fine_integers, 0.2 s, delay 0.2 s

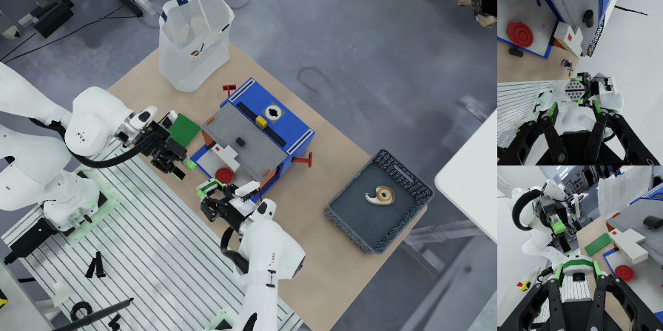R 335 -24 230, 0 97 -24, 87 -12 -49, 56. L 326 44 258, 15 -90 -40, 43 -31 85, 73. Camera 255 -259 1183, 21 20 -96, 68 -73 0
33486,-2375,23030,-16278,-9379,-7336,5618,32571,4442,25846,19137,5377,-1466,7272

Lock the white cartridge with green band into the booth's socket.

33485,-2371,23059,-16280,-9379,-7341,1569,33072,-624,23586,19214,5431,-1505,7317
